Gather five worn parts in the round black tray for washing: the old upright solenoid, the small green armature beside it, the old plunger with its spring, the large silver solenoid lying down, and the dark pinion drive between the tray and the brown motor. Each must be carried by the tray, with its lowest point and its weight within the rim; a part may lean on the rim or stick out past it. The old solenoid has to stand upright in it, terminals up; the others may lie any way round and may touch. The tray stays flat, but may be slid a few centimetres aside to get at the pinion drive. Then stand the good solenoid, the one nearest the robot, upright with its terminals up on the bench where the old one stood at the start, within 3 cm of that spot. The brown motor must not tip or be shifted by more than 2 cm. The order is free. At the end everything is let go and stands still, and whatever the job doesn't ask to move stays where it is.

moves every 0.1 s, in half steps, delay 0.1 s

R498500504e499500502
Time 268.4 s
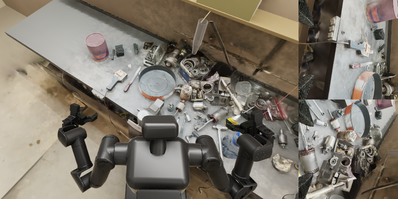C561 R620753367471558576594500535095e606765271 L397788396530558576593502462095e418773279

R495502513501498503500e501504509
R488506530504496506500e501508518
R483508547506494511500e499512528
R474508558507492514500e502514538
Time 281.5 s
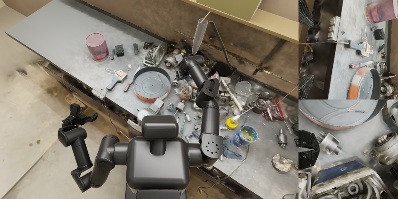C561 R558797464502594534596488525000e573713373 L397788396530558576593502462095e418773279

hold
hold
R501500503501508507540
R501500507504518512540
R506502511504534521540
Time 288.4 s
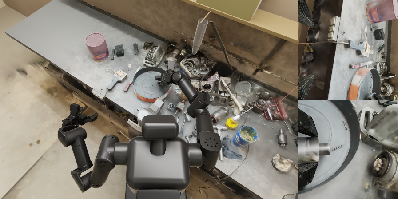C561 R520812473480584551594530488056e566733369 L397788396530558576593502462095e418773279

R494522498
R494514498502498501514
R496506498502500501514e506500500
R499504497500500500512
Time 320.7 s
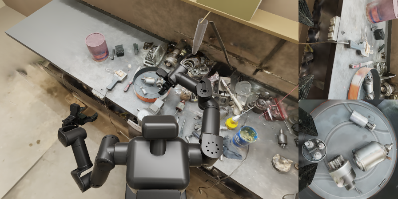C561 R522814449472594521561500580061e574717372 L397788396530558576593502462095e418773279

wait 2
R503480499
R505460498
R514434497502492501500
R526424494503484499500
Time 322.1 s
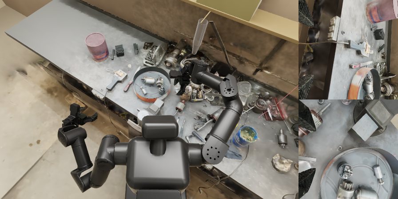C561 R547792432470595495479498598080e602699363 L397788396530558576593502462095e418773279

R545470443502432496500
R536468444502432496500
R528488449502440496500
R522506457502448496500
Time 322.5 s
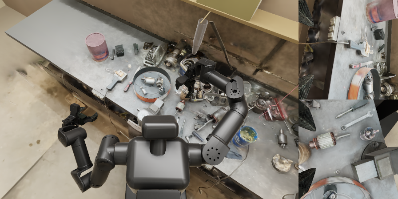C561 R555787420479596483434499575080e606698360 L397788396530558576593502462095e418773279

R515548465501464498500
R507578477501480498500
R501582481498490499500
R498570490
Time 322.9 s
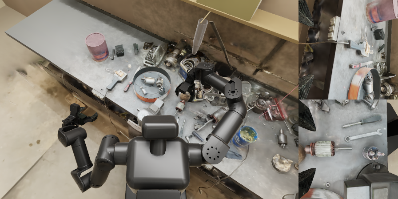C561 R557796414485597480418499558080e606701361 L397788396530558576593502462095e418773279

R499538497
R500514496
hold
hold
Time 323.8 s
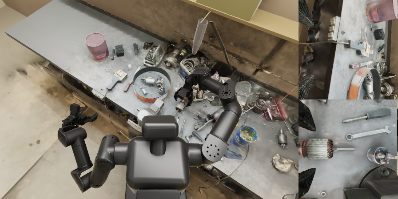C561 R557811413485597480418499557080e602709363 L397788396530558576593502462095e418773279

R499538493
R499528497
R499522497
R499512497498502499460
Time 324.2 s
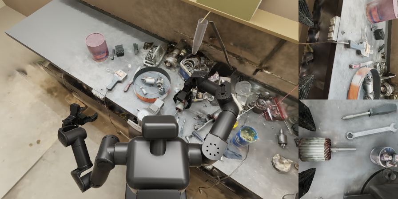C561 R556818413485597479418499557080e601713364 L397788396530558576593502462095e418773279

R499504497498500499460
R500500500500500500460
R500500500500500500460
R500500500500500500460
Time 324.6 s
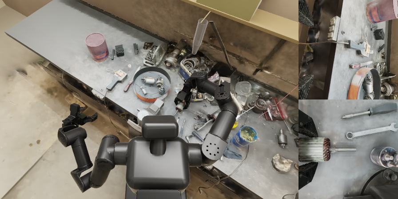C561 R556819412485597479418500557054e600713364 L397788396530558576593502462095e418773279

R500500500500500500460
R500500500500500500460
R500490500
R500480500
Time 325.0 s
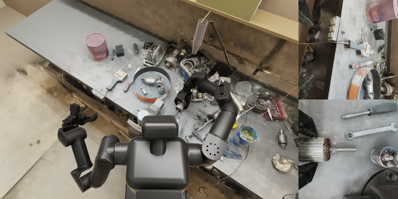C561 R556819412485597478418500557054e600713364 L397788396530558576593502462095e418773279

R499462502
R497448507
R497446507
R497448507
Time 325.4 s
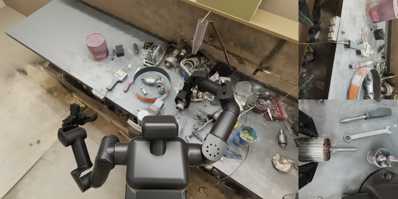C561 R557813411486596478418501557054e602710364 L397788396530558576593502462095e418773279

R497466507
R497482507
R496492505
R496492505
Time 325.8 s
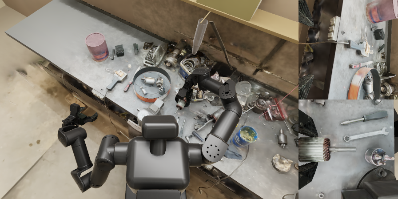C561 R557809412486596478418501557054e603707363 L397788396530558576593502462095e418773279

R498492506
R498492506
R498492504
R498496504
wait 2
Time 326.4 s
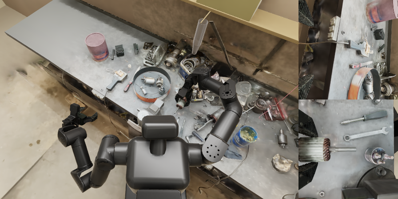C561 R556808412485597479418500557054e603707363 L397788396530558576593502462095e418773279

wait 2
R498476499
R501454498
R492422508504508502490
R485406515504514502490
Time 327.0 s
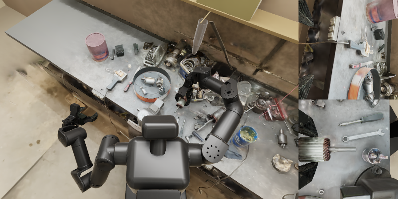C561 R556802412485596478419501558054e604704362 L397788396530558576593502462095e418773279

R461418527507528503490
R445442538511540505490
R427470541512552507490
R416488550513562510490
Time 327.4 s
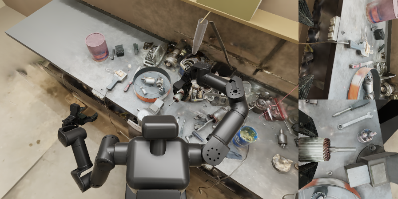C561 R548789418478597488436495577054e606696360 L397788396530558576593502462095e418773279

R411496547512564507490
R407498546512564507490
R403498546512564507490
R403502546512562507490
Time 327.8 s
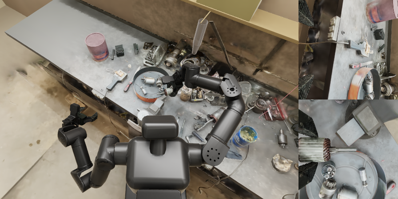C561 R531788430472595510482484597054e600695363 L397788396530558576593502462095e418773279

R401502545512562507490
R401502550511564509490
R403506546511562509490
R405514545511560509490
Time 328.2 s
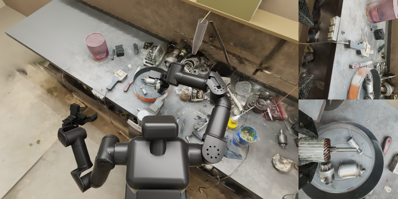C561 R514788441477592532530475592054e584701370 L397788396530558576593502462095e418773279

R423542535508548508490
R441566527504536506490
R472588514501520503490
R487592510499510502490
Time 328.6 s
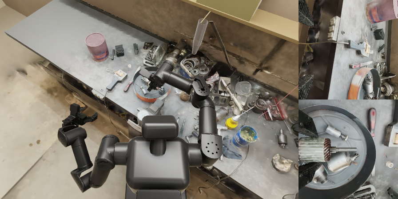C561 R501797449485589543559473576054e566714373 L397788396530558576593502462095e418773279

R504580506
R508566506
R505546504
R505538504
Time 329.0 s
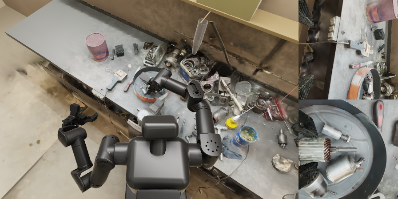C561 R501811450486589543561474575054e561721372 L397788396530558576593502462095e418773279

R503526503503498499490
R503520503
R501510503503500499514
R503504503503500499513
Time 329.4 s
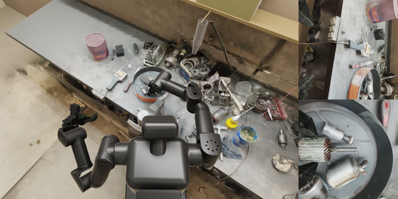C561 R501816450485589544561473575054e561724371 L397788396530558576593502462095e418773279

R501500503502500501511
R503504497500500500505
R507506499
R505506498
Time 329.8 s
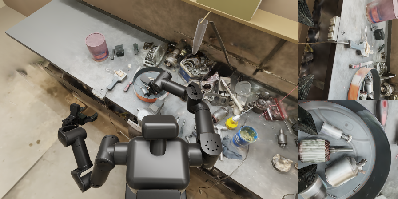C561 R500815451485588545562473574065e561724371 L397788396530558576593502462095e418773279

R505506498
R503504499
hold
hold
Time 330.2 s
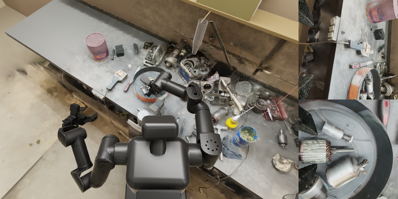C561 R501816451485588544561473574065e561724371 L397788396530558576593502462095e418773279

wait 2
R499480497
R500460496
R495426496
R496406494
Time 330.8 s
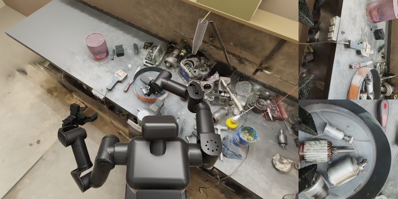C561 R501812449486589544561473574065e563722372 L397788396530558576593502462095e418773279

R503396482500494500511
R515398469500490500511
R542426450496484500509
R561454432491478501500
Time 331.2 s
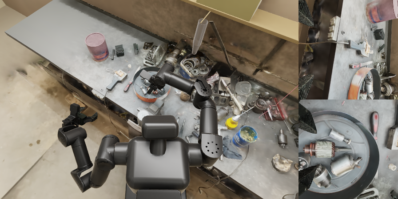C561 R503794443484590541557474578073e572714372 L397788396530558576593502462095e418773279

R581484415487474499500
R588500404486470496500
R583508394486468496500
R570506388486468496500e596466458
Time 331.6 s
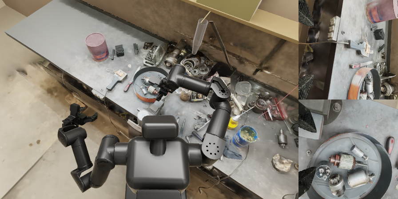C561 R517792424477593528540483590076e592709368 L397788396530558576593502462095e418773279

R555506382486468498500e580466458
R550504380486466496500
R538506377486468496500
R529506378486468498500
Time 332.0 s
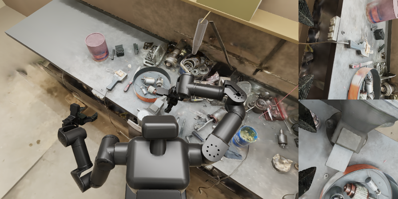C561 R528794399474596511517493598076e607704360 L397788396530558576593502462095e418773279

R520504406489476500500
R514504434494484500500
R505500467498492499500
R503498488
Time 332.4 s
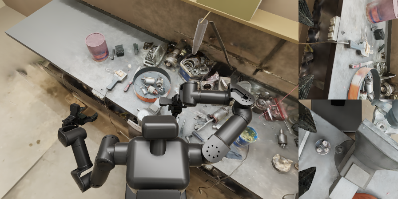C561 R531795382474597501501500600076e614702355 L397788396530558576593502462095e418773279

hold
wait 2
R494518500
R492538499
R490564494
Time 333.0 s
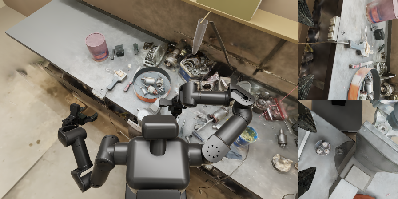C561 R531797382474597502501499600076e614703355 L397788396530558576593502462095e418773279

R492574494
R493568491
R495556491
R496540494
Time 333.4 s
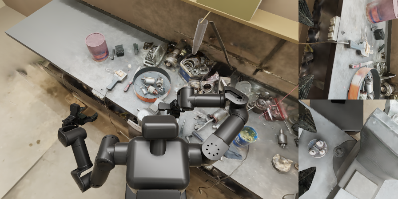C561 R529809382474597501501499600076e612710357 L397788396530558576593502462095e418773279

R497532497
R496524498
R499520497
R499512497497500501460
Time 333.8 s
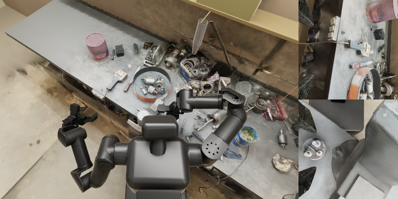C561 R529815381474597501501499600076e610713358 L397788396530558576593502462095e418773279

R498506499497500501460
R499502502500500500460
R500502500500500500460
R500502500500500500460
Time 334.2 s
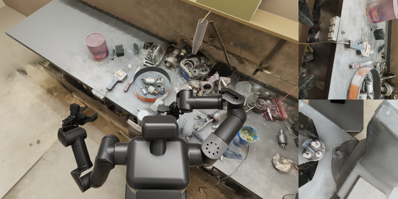C561 R529816381474597500501500600049e610713358 L397788396530558576593502462095e418773279

R500502500500500500460
R500502500500500500460
R500492500
R500480500
R499462502
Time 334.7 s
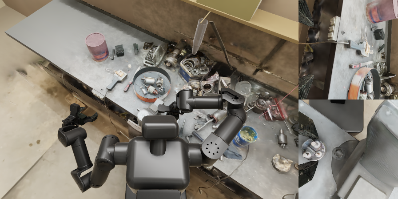C561 R529815381474597500501501600049e610713358 L397788396530558576593502462095e418773279

R495448507
R495446507
R496450505
R496468505
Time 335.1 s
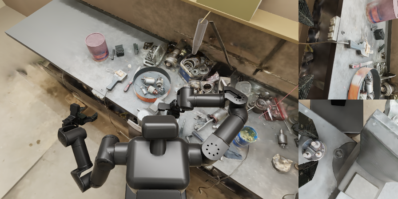C561 R529808380475597499501501600049e611709357 L397788396530558576593502462095e418773279

R495484507
R497494503
R497494501
R497494501
R497494501
R498496504
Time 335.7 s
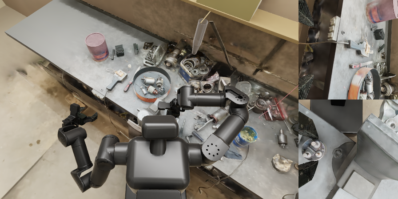C561 R529805381474597500501501600049e612708357 L397788396530558576593502462095e418773279

hold
hold
hold
R506502522
R514504545
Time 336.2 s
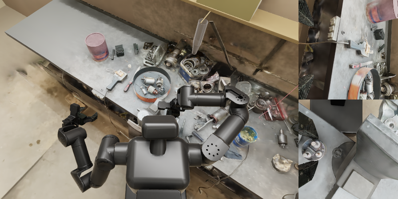C561 R529805381474596499501501600049e611707357 L397788396530558576593502462095e418773279

R527510585
R535514610
R535520608
R530524588
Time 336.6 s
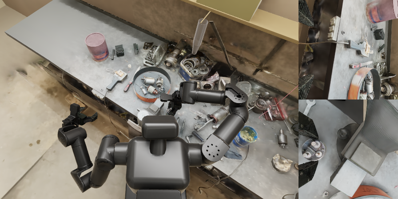C561 R534806399473596500500500600049e610707358 L397788396530558576593502462095e418773279

R521528559
R514530538
R506530516
R503530508
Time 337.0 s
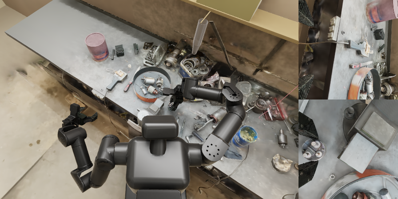C561 R537811410474596500501500600049e607708360 L397788396530558576593502462095e418773279

R502526501
R501524498
R499514497501498498514
R499508497501498498513
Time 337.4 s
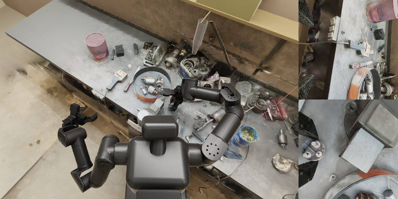C561 R538815411474597500501500600049e606710361 L397788396530558576593502462095e418773279

R499502497500500500511
R500504496498500499505
R500504496
R502506496
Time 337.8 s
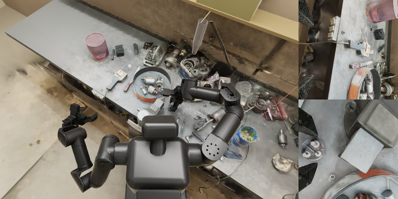C561 R537815411474596500501500600060e606710361 L397788396530558576593502462095e418773279

R503506497
R503504497
hold
hold
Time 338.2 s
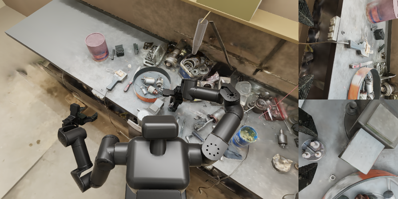C561 R538815411474597500500500600060e606710361 L397788396530558576593502462095e418773279

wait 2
R502482501
R504464500
R507434503
R508416506
R518394503504500502534
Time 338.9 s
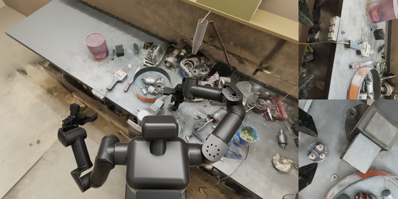C561 R539808410475597499500502600060e608706360 L397788396530558576593502462095e418773279

R528380496504500502534
R549388486504500502527
R562404476504500502512
R558434474
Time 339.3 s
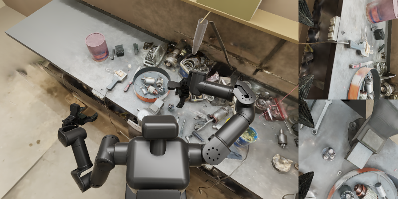C561 R546787407474597499500501600093e615696353 L397788396530558576593502462095e418773279

R545452480
R524476490
R509490499
hold
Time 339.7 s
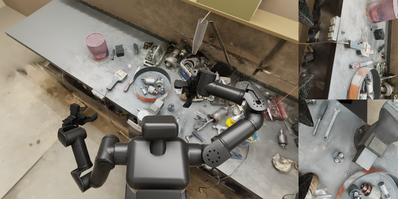C561 R553780403474597500500501600095e622693345 L397788396530558576593502462095e418773279

hold
hold
hold
hold
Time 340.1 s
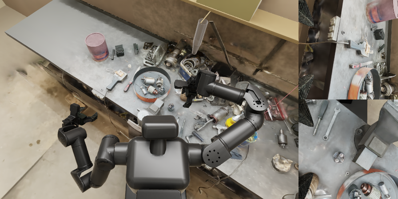C561 R553780403474597500500500600095e622693345 L397788396530558576593502462095e418773279

hold
hold
hold
hold
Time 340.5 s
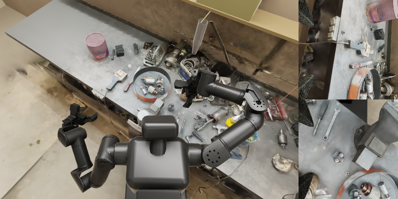C561 R553780403474597500500500600095e622693345 L397788396530558576593502462095e418773279

hold
hold
hold
hold
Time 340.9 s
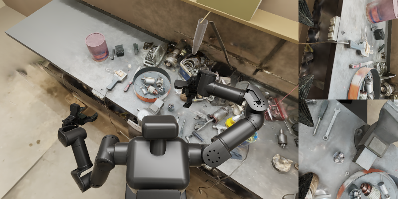C561 R553780403474597500500500600095e622693345 L397788396530558576593502462095e418773279

done
